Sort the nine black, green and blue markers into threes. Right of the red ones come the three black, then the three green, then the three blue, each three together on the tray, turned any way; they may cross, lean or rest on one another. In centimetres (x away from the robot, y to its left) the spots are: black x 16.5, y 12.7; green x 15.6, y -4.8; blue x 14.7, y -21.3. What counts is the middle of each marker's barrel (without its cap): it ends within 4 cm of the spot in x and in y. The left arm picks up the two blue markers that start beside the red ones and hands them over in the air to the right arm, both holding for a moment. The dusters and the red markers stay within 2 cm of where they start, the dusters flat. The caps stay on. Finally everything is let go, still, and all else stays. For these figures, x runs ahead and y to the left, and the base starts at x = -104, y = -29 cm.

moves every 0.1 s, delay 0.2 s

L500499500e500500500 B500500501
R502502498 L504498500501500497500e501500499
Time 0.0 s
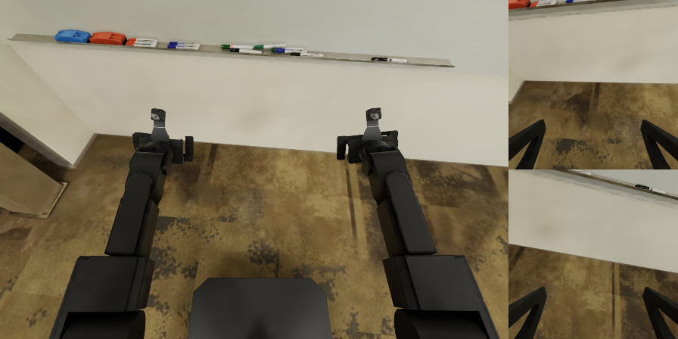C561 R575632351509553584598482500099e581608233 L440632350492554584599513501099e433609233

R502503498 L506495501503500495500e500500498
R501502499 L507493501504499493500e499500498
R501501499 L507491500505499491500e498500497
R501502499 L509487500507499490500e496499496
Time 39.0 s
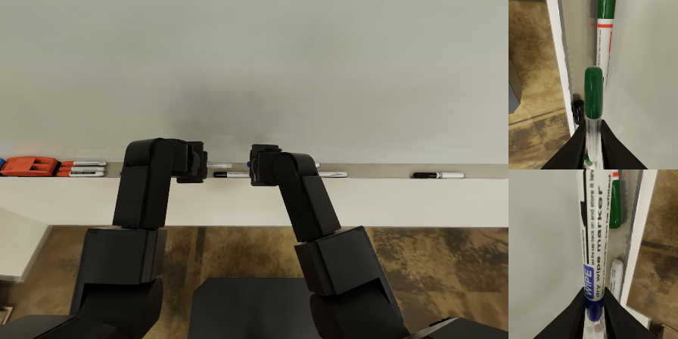C560 R503638334486584553498553415018e549605247 L464638332515590542498458591015e439604245

R494503502 L482502494
R484503503501499498490 L472502493499500500500
R481504502 L462502494
R478503501501499498490 L467503494498500502500
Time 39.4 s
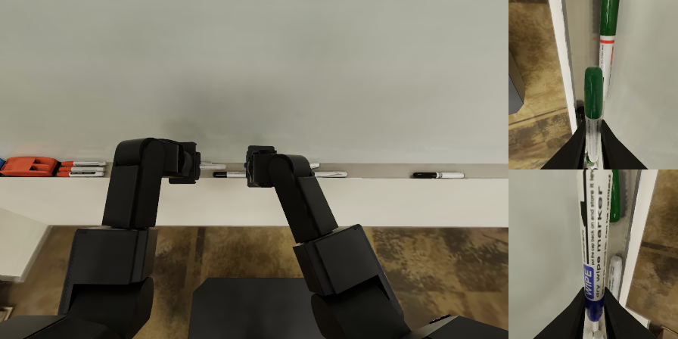C560 R500638334487584553499554416018e549605248 L459638331515590541499459591015e434603245

R481501503 L483508498
R492503502e494498505 L494508500e500500499
R492503502 L497509502e503501501
R497502503e499498506 L500504503e502500501
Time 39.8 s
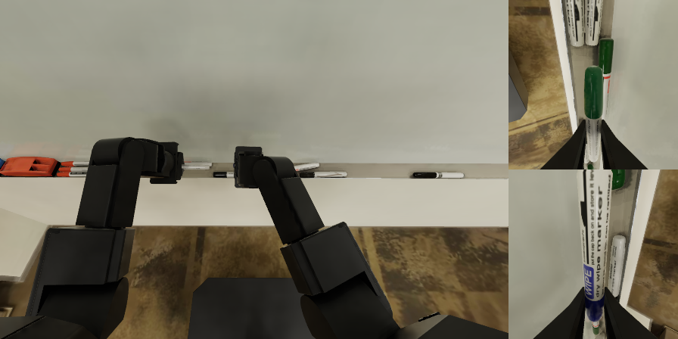C560 R492639333486583554499554416018e544604249 L447639331513591540500460591015e426600244

R493502502 L501504505
R495502503 L501503504
R495505504 L500502502
R497504504e501498507 Le500500499
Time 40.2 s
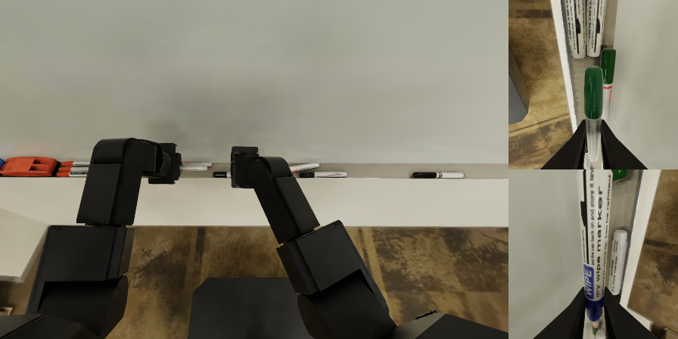C560 R491639334488583555499555416018e543604250 L446641332513591540500460592015e426600245

R499505505
R498506506
R501506505e503498507 Le501501498
R501507505
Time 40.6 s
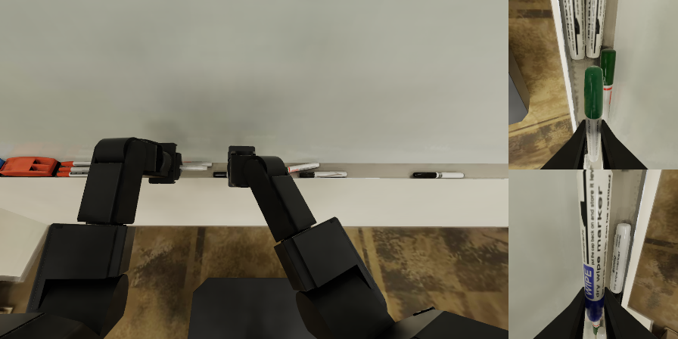C560 R489639335488583555499555416018e543603251 L446641332513591539500460592015e426600245

R500507507
R503507506e504498508 Le501501498
R503506504
R503505503
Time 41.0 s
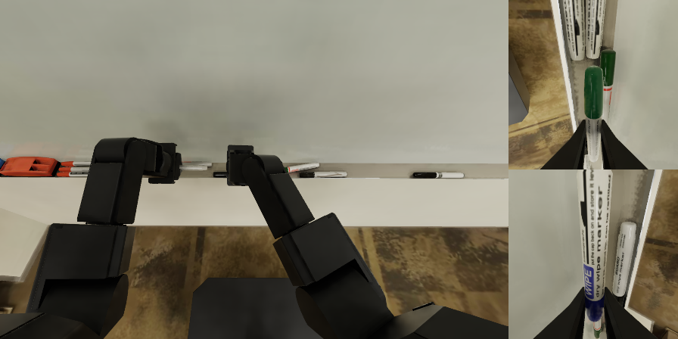C560 R488641336488583555499555416018e543603253 L446641332513591539500460592015e426600245

R504505503
R504504503
R504503503
R504503502
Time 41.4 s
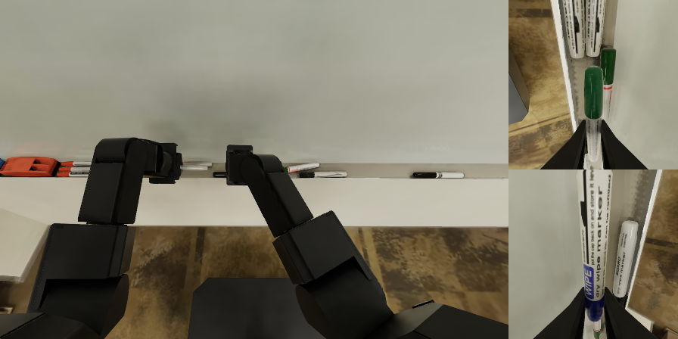C560 R488641337488583554499555416018e543602254 L446641332513591539500460592015e426600245

R504502502
R504503501
R504503501
R504502501
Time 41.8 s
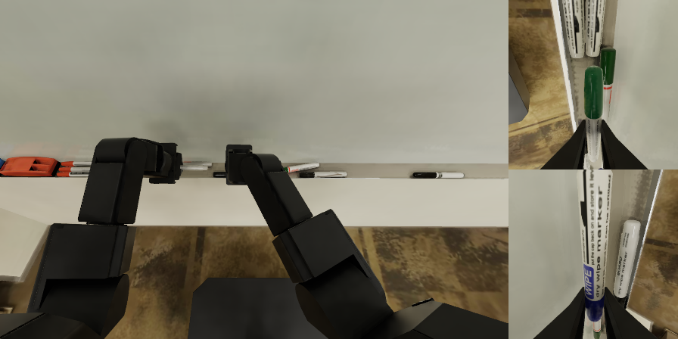C560 R488641337488583554500555416018e543602254 L446641332513591539500460592015e426600246

R502500501
hold
hold
hold
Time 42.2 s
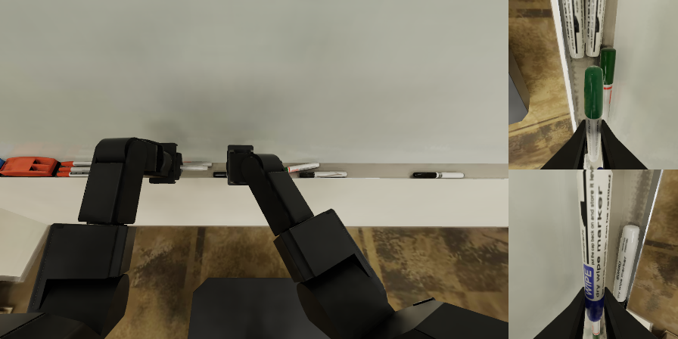C560 R488642337489583554500555416018e543602255 L446641332513591539500460592015e426600246

hold
R500507505 L499508502501499501500
R500514510 L499517504
R501517510 L500521500
R503517507 L501520497497500501500
R503512504e496499502 L500513499
R502508502e496499499 L501509499
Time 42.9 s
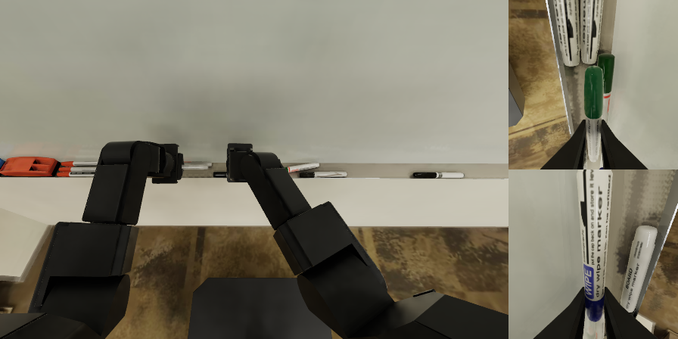C560 R487646341487583555499555417018e543601258 L446645335512590542499458591015e426600246

R498504500 L501505500
R496501500 L500503500
R496498501500501501514 L500502500499500500514
R496497501500501501506 L501502499499500500508
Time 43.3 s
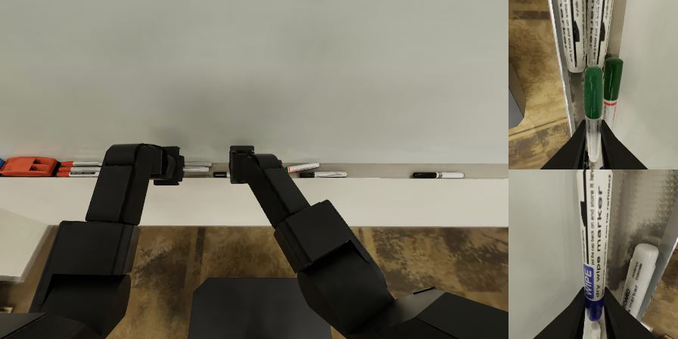C560 R489649342489583554502555416018e543601259 L446647335511591541499459591015e426600246

R496498500 L501502499
R495498500 L501502499
R496498500 L500502499
hold
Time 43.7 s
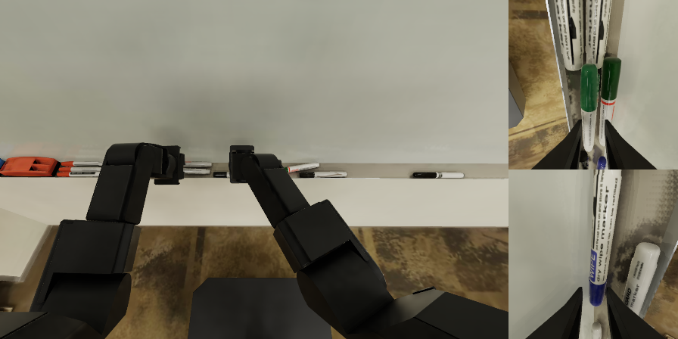C560 R489649342489583554501555416024e543600259 L446647335512591541499459591023e427600246

hold
R501499499500500500505 L500499499500500500506
R500498499500500500505 L500498499500500500506
R500493497 L500493497
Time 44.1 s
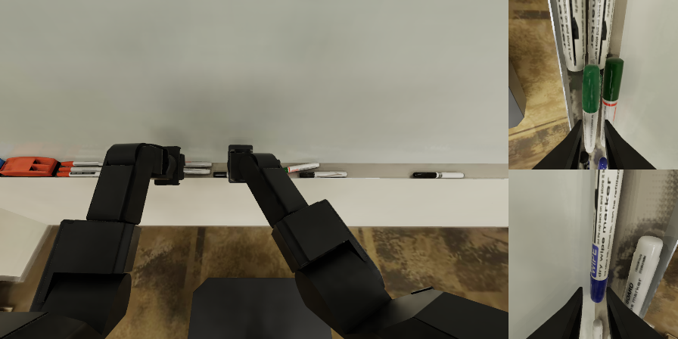C560 R488648342488583554500555416024e542600259 L446648335512591540499459591023e427600246

R500494497e503502497 L500494497e498500497
R498488497 L500489497
R505482491501499503516 L489485494502501500500
R514475488502498504516 L480479495503502499500
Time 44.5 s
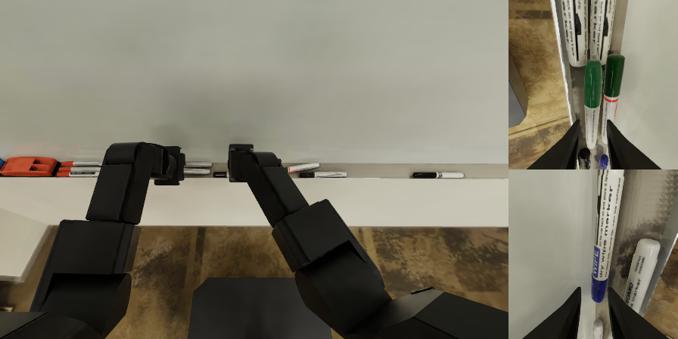C560 R489647342490584554501554416027e543601258 L447646334512591539499461592027e425599246

R527479485502499504510 L465486495503503500500
R541486486501500502500e522511474 L453496495502502501500
R543488488501500502500e520510474 L454503492501502501500
R535486490502501503500 L460507491500503500500
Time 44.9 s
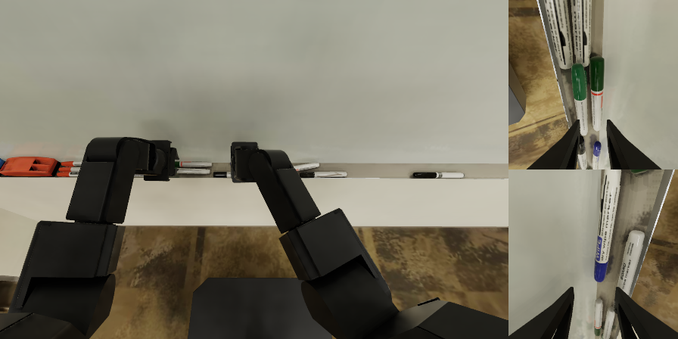C560 R494639336484583553502554416042e547603253 L438639335516588544502455589027e417596245

R532487491503500502500 L459510489499503500500
R531491491 L458510490499502500500e475485489
R521496492e507504486 L470509490e487493490
R511501499500500501496e500502493 L477510490498500500500
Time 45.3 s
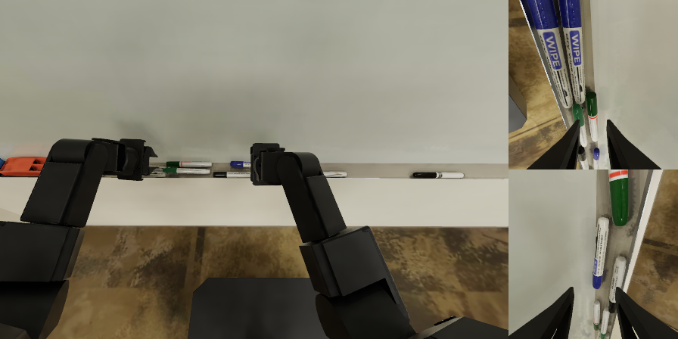C560 R506635333482582554501555417042e552605247 L424638335520586546506451587027e406590243

R505504504 L479507492
R500505504 L474507491499500501500
R501508502 L477507491
R503506503 L485508490498501500500
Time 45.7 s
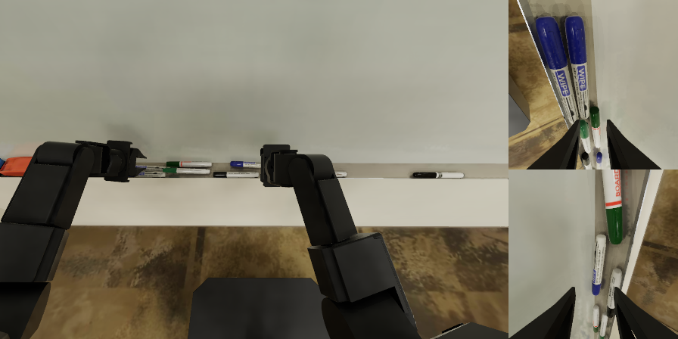C560 R509636333481582554501555417039e554606245 L417639335521585548507450586027e401587241

R503503502 L491510493498501500494
R503502500 L491511496498500501494
R503502500 L493511498
R503502500 L494508501
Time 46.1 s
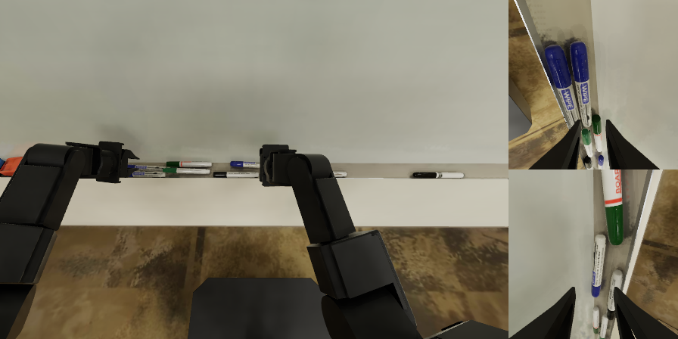C560 R508637334481582554500555416039e554606246 L414641335522586547508451587021e399585241

R503501500 L494505504
R503501500 L495502505
R504501500 L495502502
R503501500 L496501500
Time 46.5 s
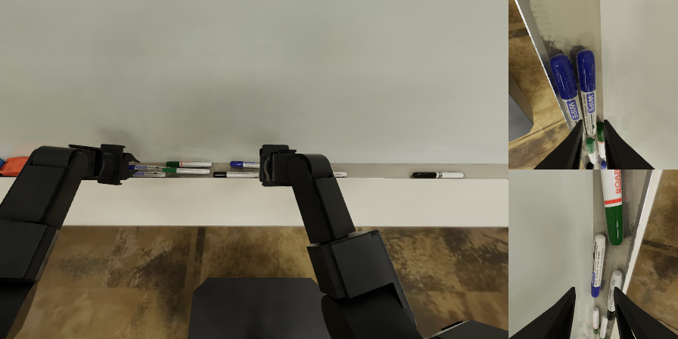C560 R508637334481582554500555416039e554606246 L413644335522586546508452587021e399584242

L497500500
L497499501
L497499501
L497499500
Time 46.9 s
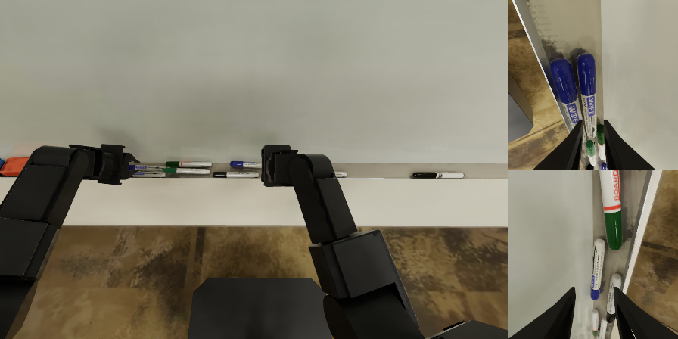C560 R509638334481582554501555416039e554606246 L413644335522586546507452587021e399584243

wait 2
L499507505500499500500
L498514510500498500500
L498516507
L503515502
L505514500
L503511502
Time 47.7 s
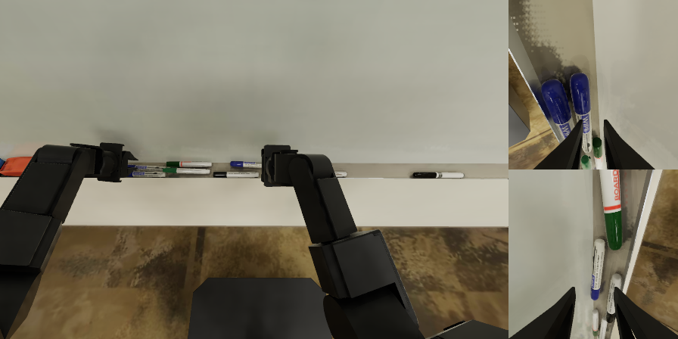C560 R510638334481582554501555416039e555606246 L410647338519586547507451587021e400584246

L502509504
L503508504
L503507502
L504505501
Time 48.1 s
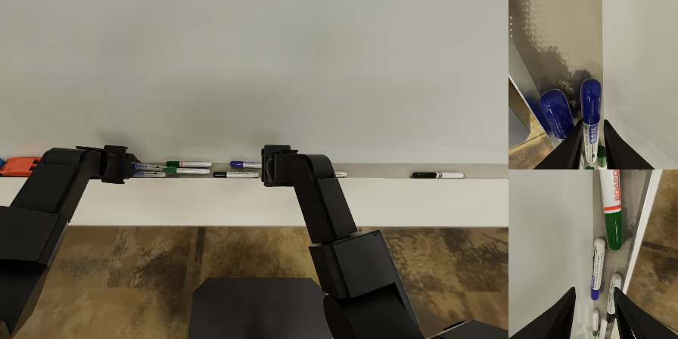C560 R510638334481582554501555416039e555606246 L410651340519586547506451587021e401584247

L503504499500500500489
L504504498500500500489
L504504498499500499493
L505504498499500499494
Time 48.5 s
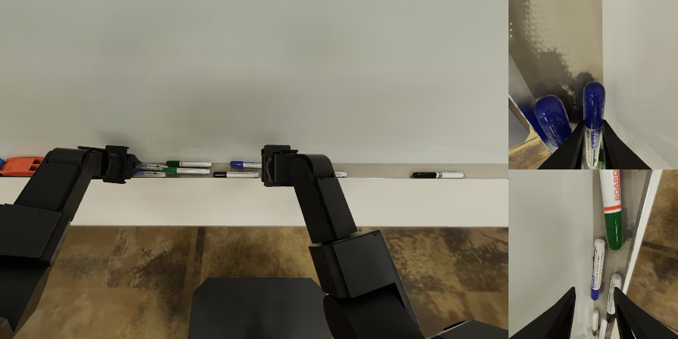C560 R510638334481582554501555416039e555606246 L410652340519586547506451587017e401585248

L504497497499500499494
L505490495
L507478492
L510467491503500499490
L521474491504500499490
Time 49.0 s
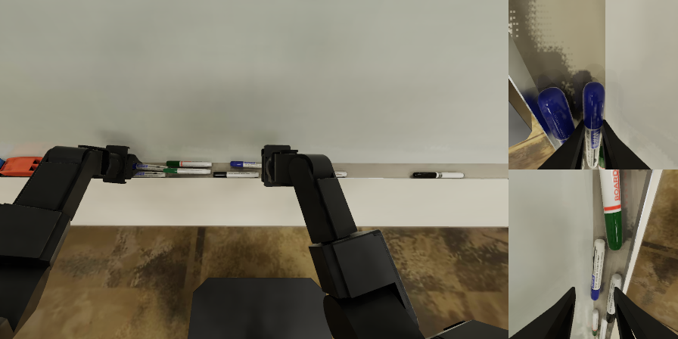C560 R510638334481582554501555416039e555606246 L412649339520587544506454588017e401585247

L530484493503499499504
L540490495
L535495496501501497500
L533498495501501497500
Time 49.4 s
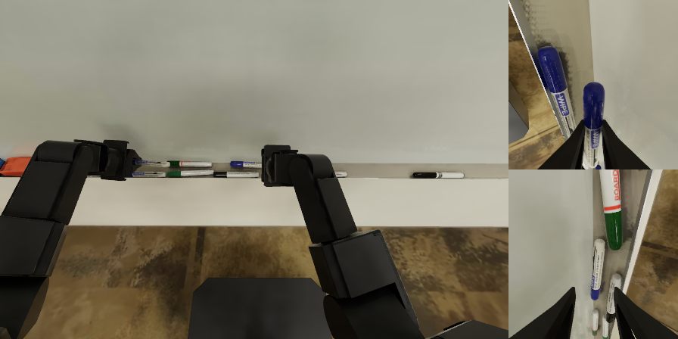C560 R510638334481582554501555416039e555606246 L417641337517587547505451587017e402587243

L532501494501499499500
L539501495
L536502495501500497500
L531501495
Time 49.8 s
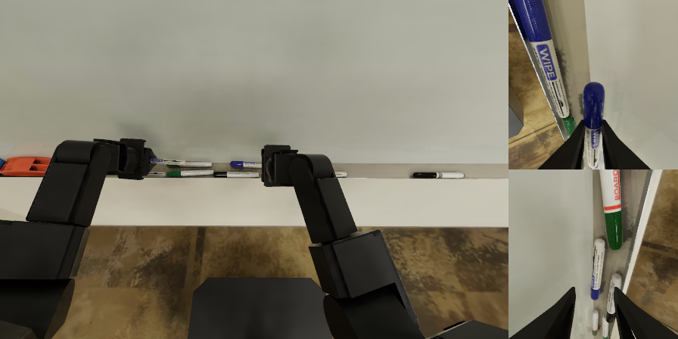C560 R510638334481582554501555416039e555606246 L432640337518585549505450586017e411593243

L531502494
L538502495501499498500
L535502495501500497500
L531502493
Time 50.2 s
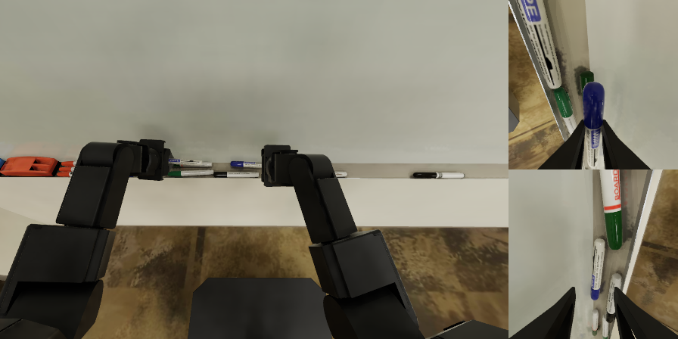C560 R510638334481582554501555416039e555606246 L441640338517585550504449586017e418597244

L531503493500499499500
L539502494
L535503493
L531502494500500498500
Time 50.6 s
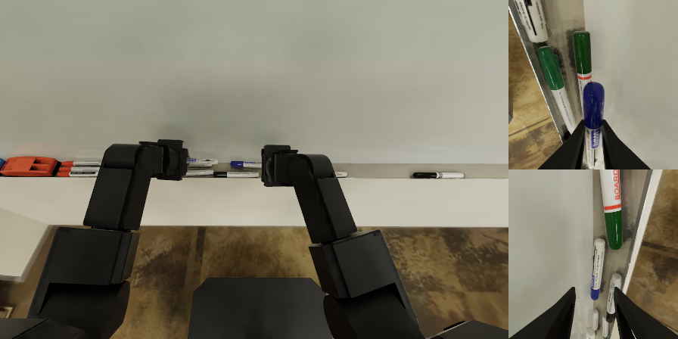C560 R510638334481582554501555416039e555606246 L456640338518584552502447585017e429601244

L532503494
L539503493500499499500
L536503492
L534503492
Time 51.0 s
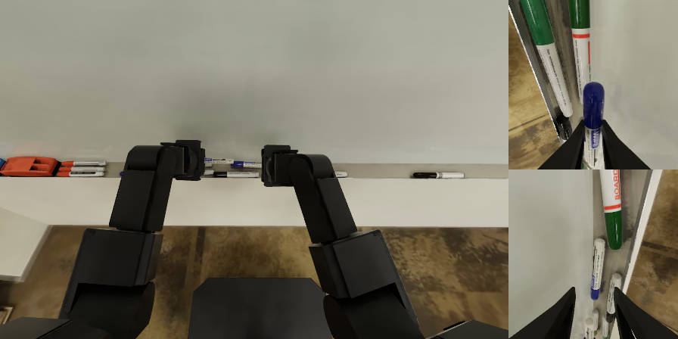C560 R510638334481582554501555416039e555606246 L464640338517583552501447585017e437603245

L530503494501499500500e517503496
L532503494e517503496
L533505490499502497500
L520505492
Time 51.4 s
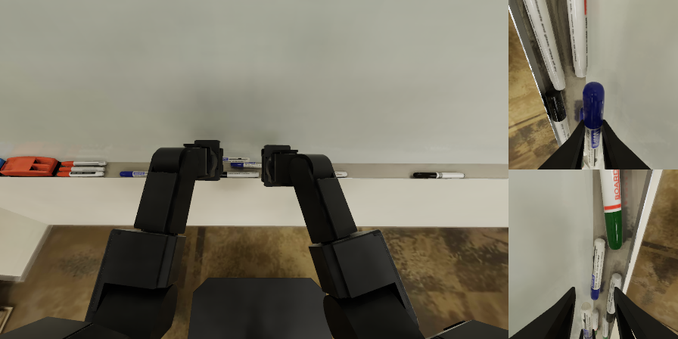C560 R510638334481582554501555416039e555606246 L478639338517582555500445583017e446605245

L514507492
L513508492
L517507492
L514507492
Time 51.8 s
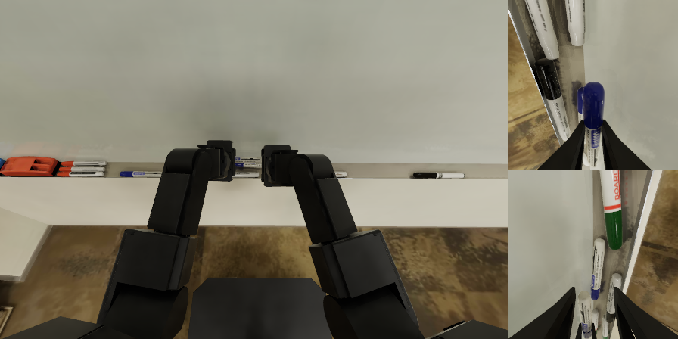C560 R510638334481582554501555416039e555606246 L484639338518581555500444583017e450605245

L511507493498499500500
L511506493
L513505492e500501497
L511506493e497500498
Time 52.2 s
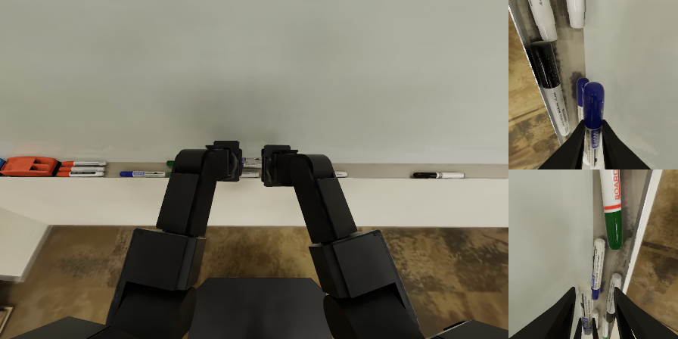C560 R510638334481582554501555416039e555606246 L488639338517582555500444583017e453606245

L506506493
L498506496
L498505496
L498505496
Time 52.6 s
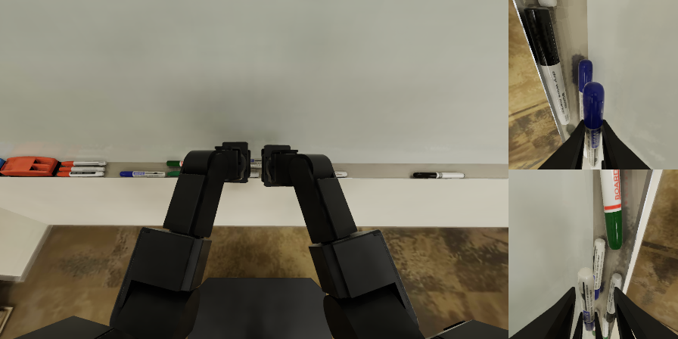C560 R510638334481582554501555416039e555606246 L493639337519582555499445583017e454606245

L498504496
L498504496
L498504496
L498504496
L499503497
L499502498
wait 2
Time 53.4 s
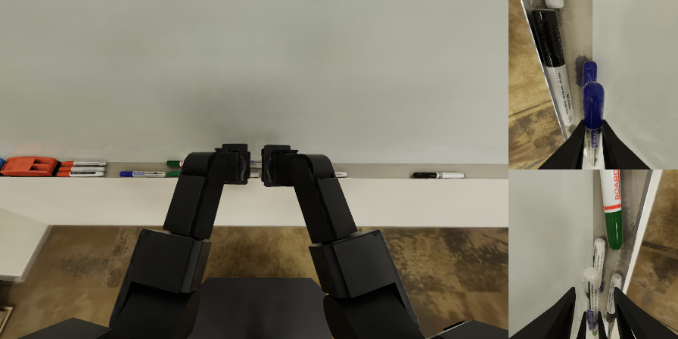C560 R510638334481582554501555416039e555606246 L492640337519582554499445584017e454606245

R499503503
R499506506
R500509506
R501508506500500498500
R500506504
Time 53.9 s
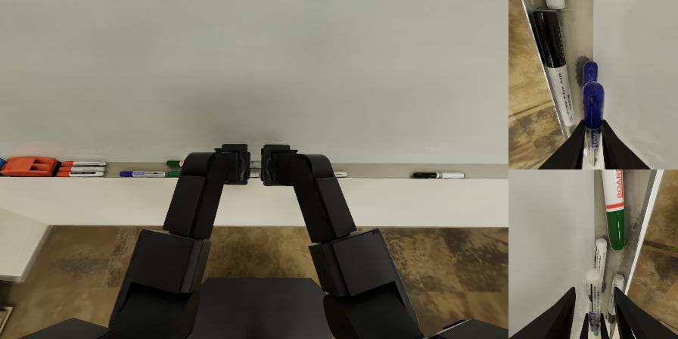C560 R509639336481582554500555417039e555606247 L492640336519582554499445584017e454606245

R498506504500499498491
R497506505500500498491
R498507504500500498495
R498505502499499499481
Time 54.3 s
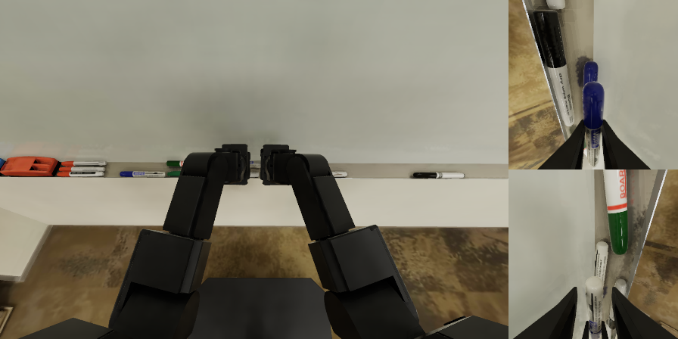C560 R509641337481582554500555417032e555605248 L492640336519582554499445584017e454606245

R498502501499499499480
R498500502500500499489
R498500502500500499493
R498500501500500499493
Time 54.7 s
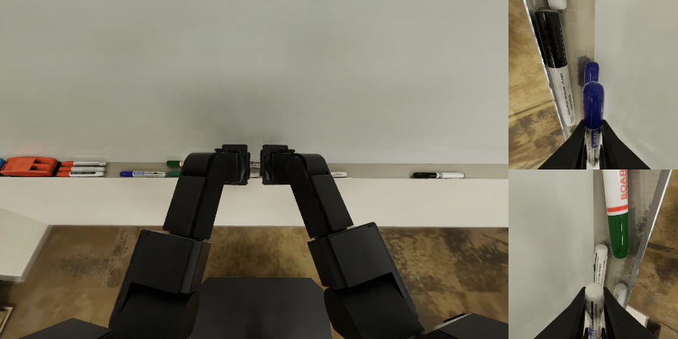C560 R509642338481582554500555416017e555605249 L492640336519582554499446584017e454606245

R498500501500499499493
R498500501
hold
hold
hold
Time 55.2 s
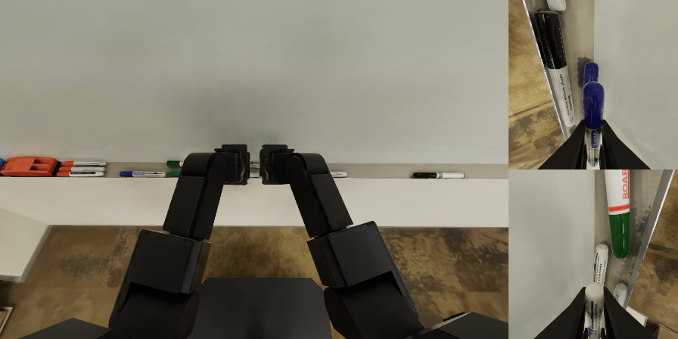C560 R509642338482582554501555416017e555605249 L492640336519582554499445584017e454606245

L500500501500500500516
L500500500500500500516
R506499499 L492493495500500500512
R513497500 L484485491
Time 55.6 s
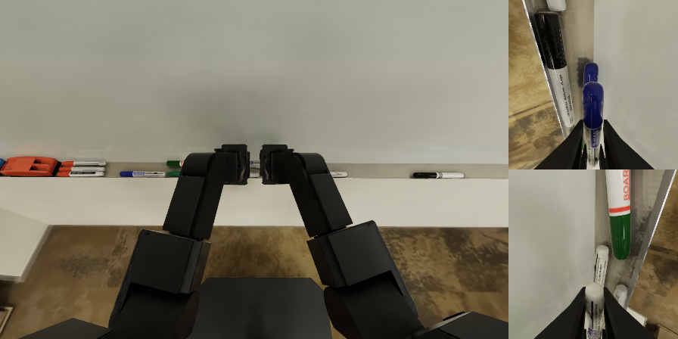C560 R509643338482583553502554416017e555605249 L492640336518582554499445584030e453606244

R527496500500501500490 L485486495
R541495500500502499490 L492492501
R533494501 L499497500
R531494500500502500490e512501493
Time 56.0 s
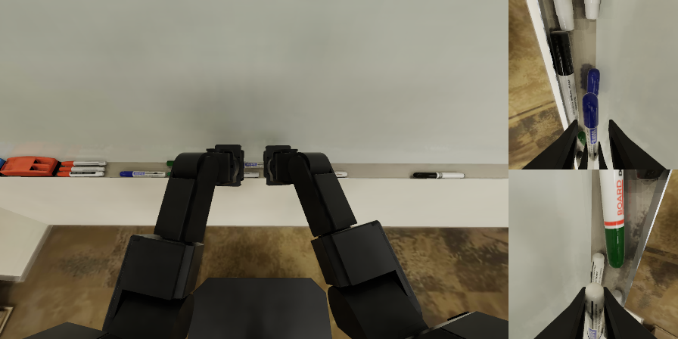C560 R516643338484584552503553415017e558605249 L488637334518583553500446584031e452606243

R531494498e512501493
R533492501501503500490
R536494500501503499490 L496506496496499500469
R535496498500502499490 L491512492492499500469
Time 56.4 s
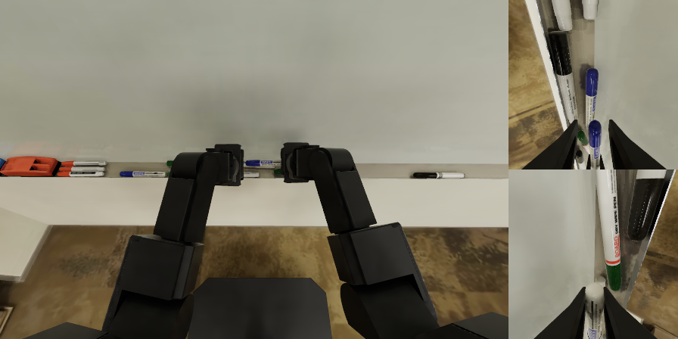C560 R526641339483584551502552415017e564605249 L488637334518582553500446584031e452606243

R525497498 L489515491490499501483
R513498498 L488517491489499501500
R501498497 L493518500493500500500
R500498497 L497517511
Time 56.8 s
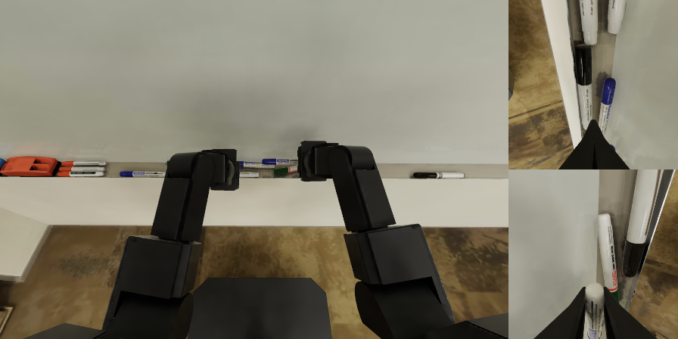C560 R535641339487585551502552414017e568605248 L484643328517589542499457590000e451606243

R500498497 L498513513
R500498497e496502495 L500511509
R501499497e495502496 L501507507
R502499499 L500504508
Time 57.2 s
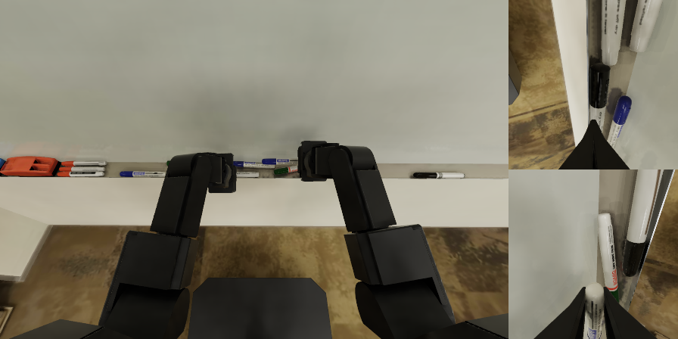C560 R534640338485584551501552415017e568605248 L483649330518590541498459591000e450606244

R496499499 L498500510
R496499500 L498500511
R497499500 L499498511
L499497512
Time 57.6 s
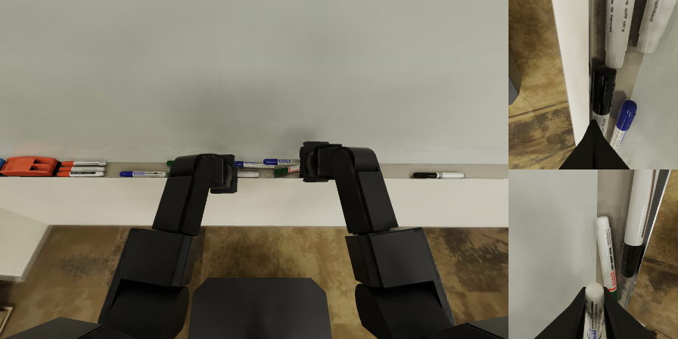C560 R535640338486584552501552415017e568605247 L484651331518590540498460591000e450605245

L499493511
L499491509
L500485508
L500480508
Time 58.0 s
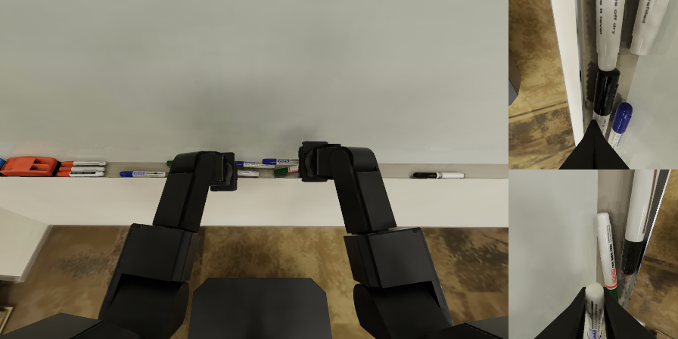C560 R535640338485584552501552415017e568605247 L483651332518590539499460592000e449605247

L501475507503500500530
L501473506503499500530
L503479500503499499523
L507486495503500498500
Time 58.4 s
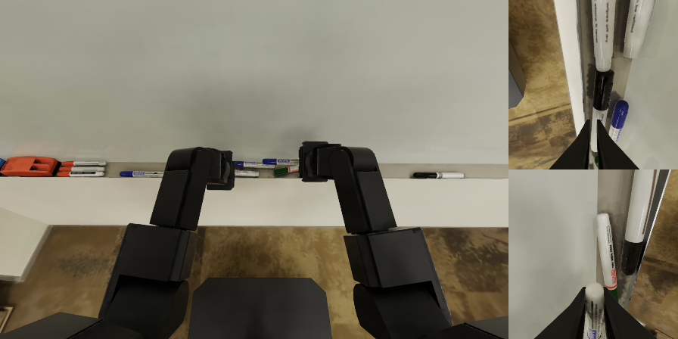C560 R535640338485584552501552415017e568605247 L481646331515591538500461592026e450605246

L504493490
L503499491
L503500500500500499496
L502501506
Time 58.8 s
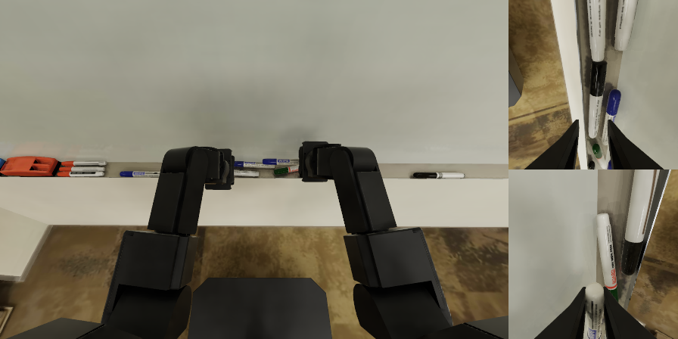C560 R535640338485584552501552415017e567605247 L482642329516590540500459591029e451606244

L501503508
L500505508
L501504510
L501500511
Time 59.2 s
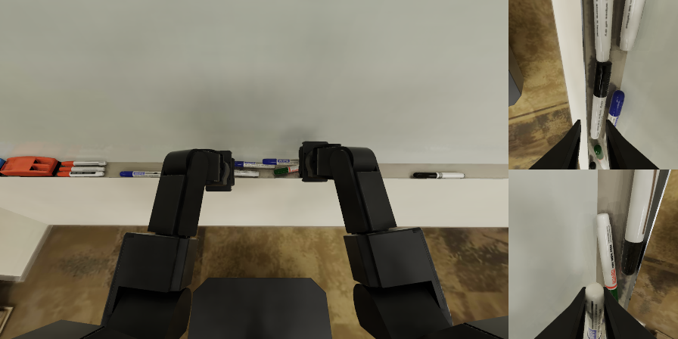C560 R535640338485584552501552415017e567605247 L482644329516590540499460591025e451606244

L501498509
L500497507
L500497506
L500496506
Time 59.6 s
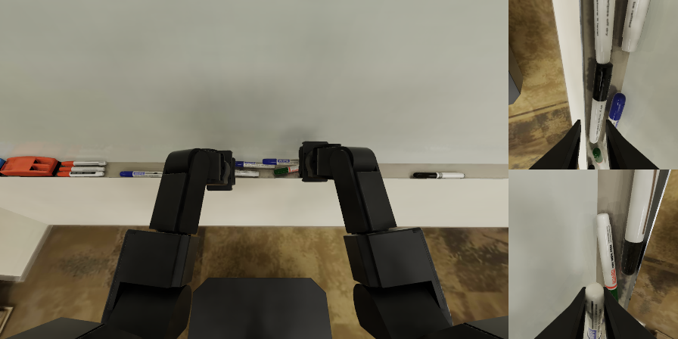C560 R535640338485584552501552415017e567605247 L482645330517590540498460592025e451606245

L500496506
L501497506
L500499503
hold
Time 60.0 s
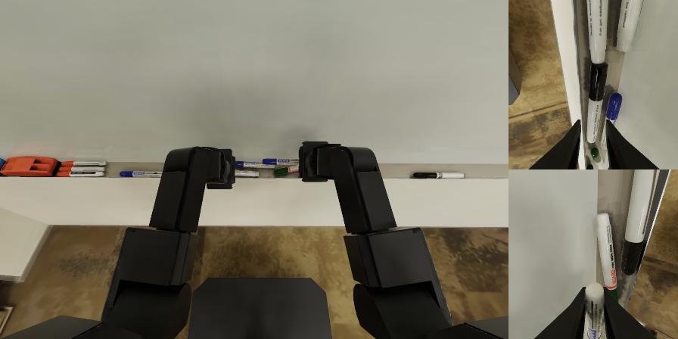C560 R535640338485584552501552415017e567605247 L482644332517590541499459591025e450605246

hold
hold
hold
L502507505500503500500
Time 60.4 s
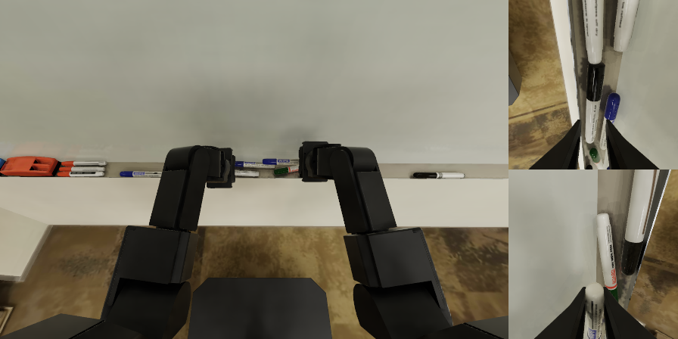C560 R535640338485584552501552415017e567605247 L482644332517590540499459591025e449605247

L503514509500506500500
L498517508499505502500
L497517504
L500515502
L500513502
